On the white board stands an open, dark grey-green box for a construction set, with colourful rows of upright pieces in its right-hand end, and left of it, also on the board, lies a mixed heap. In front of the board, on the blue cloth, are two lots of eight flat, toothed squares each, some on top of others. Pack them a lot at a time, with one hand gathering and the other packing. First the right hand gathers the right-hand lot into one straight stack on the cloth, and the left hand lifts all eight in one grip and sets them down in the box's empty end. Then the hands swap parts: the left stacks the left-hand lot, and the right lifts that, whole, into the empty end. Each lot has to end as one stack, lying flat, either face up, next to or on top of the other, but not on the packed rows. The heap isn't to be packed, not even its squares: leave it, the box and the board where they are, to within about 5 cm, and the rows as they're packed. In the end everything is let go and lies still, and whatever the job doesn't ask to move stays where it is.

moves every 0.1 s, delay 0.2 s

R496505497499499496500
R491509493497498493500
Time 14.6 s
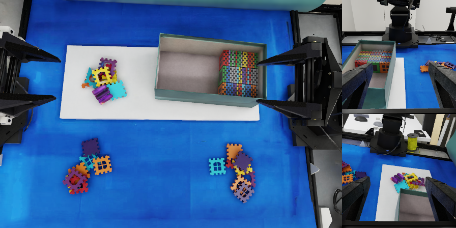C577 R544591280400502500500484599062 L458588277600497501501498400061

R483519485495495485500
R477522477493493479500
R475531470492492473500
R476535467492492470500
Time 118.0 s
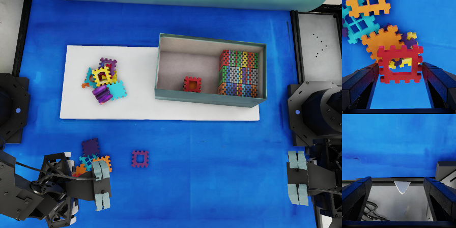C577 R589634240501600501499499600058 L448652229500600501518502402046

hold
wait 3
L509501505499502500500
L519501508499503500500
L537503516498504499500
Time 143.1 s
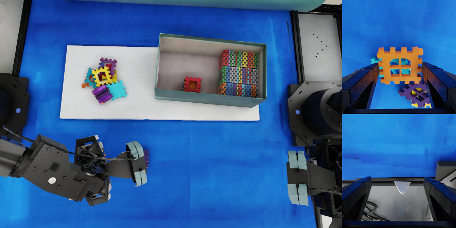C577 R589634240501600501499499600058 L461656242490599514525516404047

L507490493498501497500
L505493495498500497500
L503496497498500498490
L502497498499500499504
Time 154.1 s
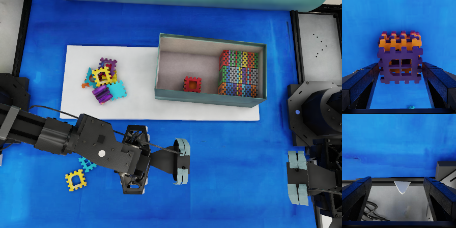C577 R589634240501600501499499600058 L488654246502600500500500400047

L500503501500500501490
L500502501
L500502501500500500504
hold
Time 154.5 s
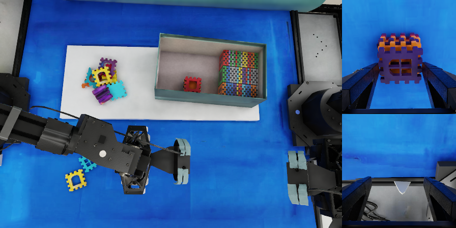C577 R589634240501600501499499600058 L488655246502600500500500400047

L501501500500500500490
hold
L500500500500500500514
L500499500500500500513
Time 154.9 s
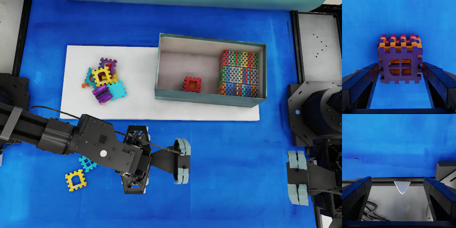C577 R589634240501600501499499600058 L488655246502600500500500400047

L500487500500500500509
L500475500
L483470499500491499500
L467468498500482498500
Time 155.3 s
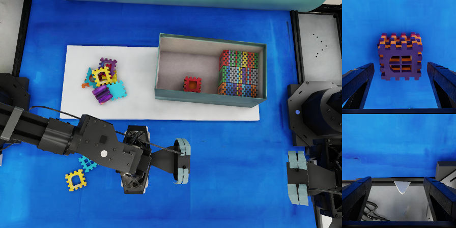C577 R589634240501600501499499600058 L488654246500600500500500400058

L445482497501474499500
L432496495501471500500
L428505495501471500500
L429509497501472501500
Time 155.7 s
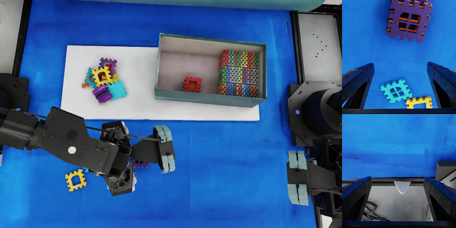C577 R589634240501600501499499600058 L476647246501600500527500404058

L450518499501481501500
L469526500501490501500
L485521500501496501500
L490513501
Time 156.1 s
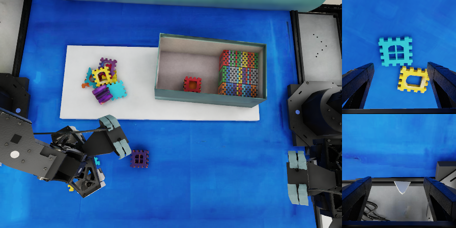C577 R589634240501600501499499600058 L457650244501600500555499416058

L491508502
L491507502
L493506501
L493506501
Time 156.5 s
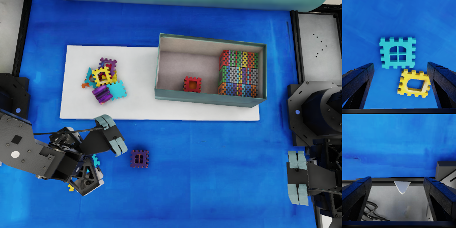C577 R589634240501600501499499600058 L456653244502600500557499418058

L494505500
L496503500
L498502501
hold
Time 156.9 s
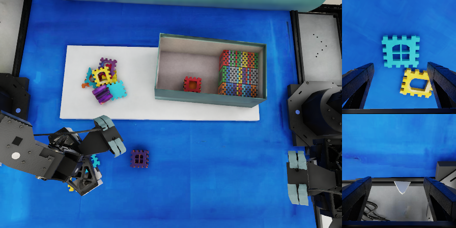C577 R589634240501600501499499600058 L454654244500600501557500418058

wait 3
L500513499
L499527499499501500500
L499526499
L500517499
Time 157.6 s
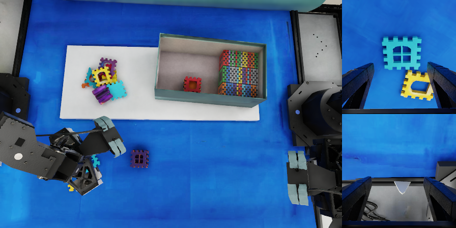C577 R589634240501600501499499600058 L454657244500600501557501418058

L500508500
L500504500
L499502500
L499502500
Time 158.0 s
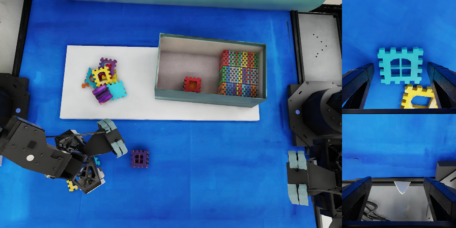C577 R589634240501600501499499600058 L454662244500600500557500418058

L499502500500501500493
L499502500500500500493
L499502500500500500483
L499502500500500500487
L499502499500500501492
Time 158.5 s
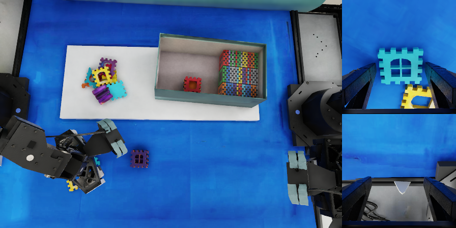C577 R589634240501600501499499600058 L454662244501600500556500417050

L498502500500500501493
L499502500500500501493
L499502499
L499496500
L499489500
L500480499
L503472498
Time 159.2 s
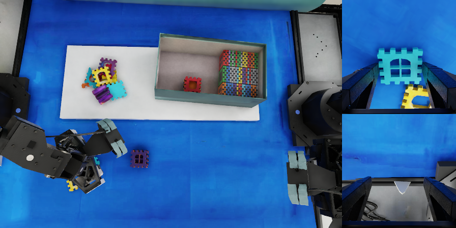C577 R589634240501600501499499600058 L453662244500600501556501417047

L506477496498500497490
L507485496498500497490
L506491496498500497504
L506492496498500497500
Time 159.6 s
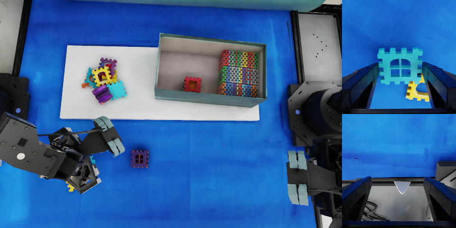C577 R589634240501600501499499600058 L452657245498600502556503417047

L506492496498500497490
L506492496
L505494497499501498504
L503497498
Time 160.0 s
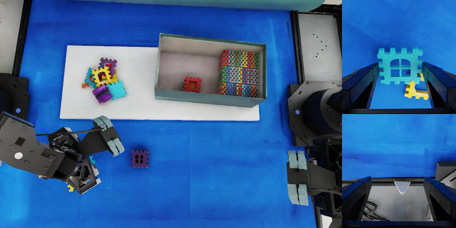C577 R589634240501600501499499600058 L452656244499600501557501418047

L502498499500501499490
hold
L501499500500500500504
hold
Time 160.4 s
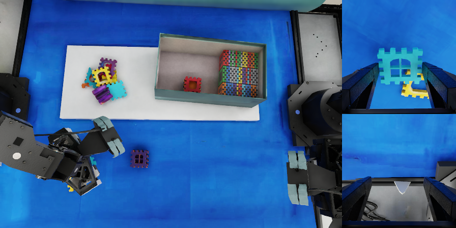C577 R589634240501600501499499600058 L453655244500600500556500417047

L500501500500500500490
hold
L500500500500500500504
hold
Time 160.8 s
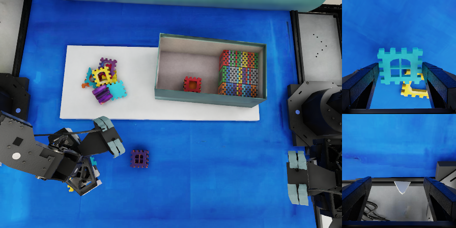C577 R589634240501600501499499600058 L454655244500600500556500417047

L500500500500500500490
L505492501500503501490
L511483501500506500504
L527477501500512500500
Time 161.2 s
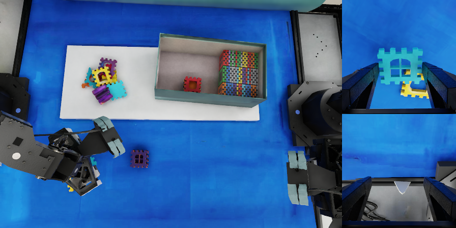C577 R589634240501600501499499600058 L454654244500600500555500416047

L541475503499516499500
L553484505500521499500
L559495506500524499500
L560502506500525500500
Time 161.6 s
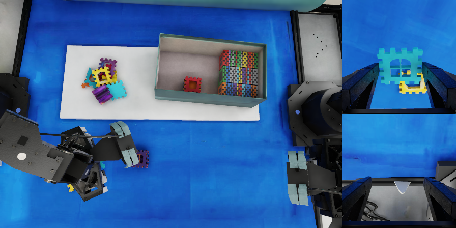C577 R589634240501600501499499600058 L464647243502600500538499408047

L559504506500524500500
L544513505500517500500
L530521505500510500500
L515520503500504500490
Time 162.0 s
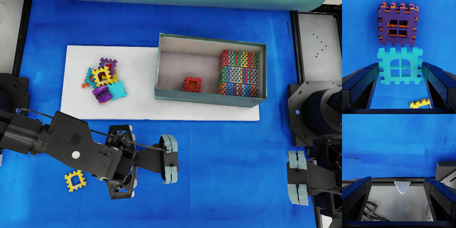C577 R589634240501600501499499600058 L483647245502600500507500400047

L508515503
L505508502500500500504
L504504503
L502502503500499500490
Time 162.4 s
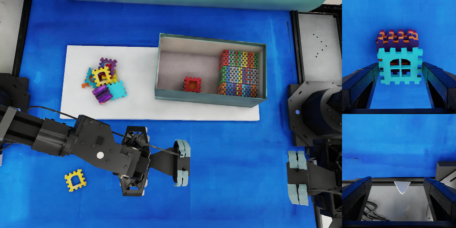C577 R589634240501600501499499600058 L488653245502600500500500400047

L502500503
L502500503500499500504
L502501503
L502500503500499500490
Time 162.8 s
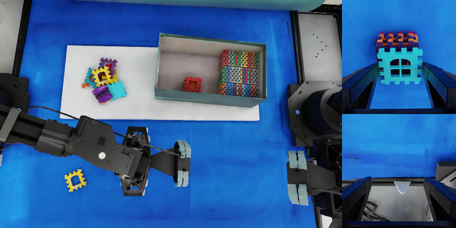C577 R589634240501600501499499600058 L488653245502600500499500400047

L502500502
L501499501500499499504
hold
L500500500500500500490
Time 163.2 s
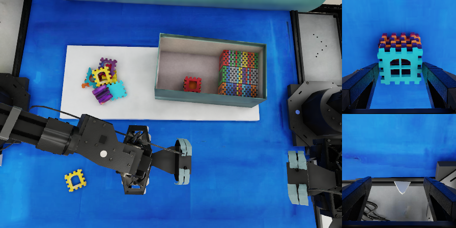C577 R589634240501600501499499600058 L489653246502600500500500400047

hold
L499500500500500500504
hold
L499500499500500500514
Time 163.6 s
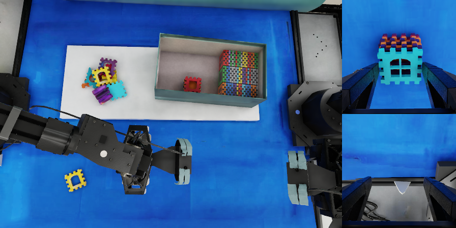C577 R589634240501600501499499600058 L489653246502600500500500400047

L499499500500500500512
L499488499500500500508
L500474499
L484470494500495500500
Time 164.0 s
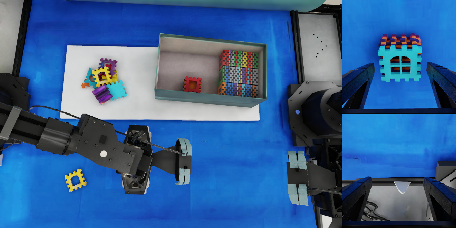C577 R589634240501600501499499600058 L489653246502600500500500400057

L470469487499491498500
L450483480500488499500
L437497476500487500500
L431504476501486500500
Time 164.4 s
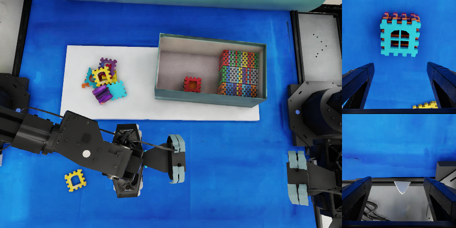C577 R589634240501600501499499600058 L480645244501600500512500401058

L430507477501486500500
L433509479501487500500
L437511481501487501500
L458519489501492501500
